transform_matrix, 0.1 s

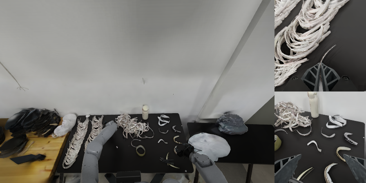R 349 -393 187, 74 32 -60, 38 -92 -2, 78. L 604 289 32, 31 46 -83, 60 -78 -20, 1. Camera -71 -44 1277, 71 -2 -71, -5 -100 -2
right matrix: 0.556 0.384 0.737 0.349 0.215 -0.923 0.319 -0.393 0.803 -0.019 -0.596 0.187; gripper: 0.078
left matrix: 0.740 0.595 0.313 0.604 0.433 -0.778 0.455 0.289 0.515 -0.201 -0.833 0.032; gripper: 0.001

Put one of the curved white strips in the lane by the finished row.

left matrix: 0.744 0.589 0.316 0.603 0.427 -0.782 0.454 0.289 0.515 -0.202 -0.833 0.021; gripper: 0.018
